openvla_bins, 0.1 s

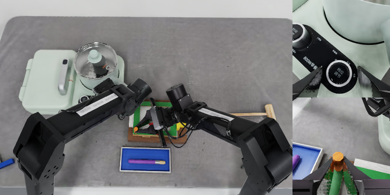R -28 110 808, -87 38 33, -23 -88 42, 12. L -138 12 854, -44 -10 89, 75 -58 31, 46. Camera 849, 3 -44 -90

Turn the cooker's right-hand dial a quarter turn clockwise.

128 128 128 128 128 128 0 128 128 128 128 128 128 136
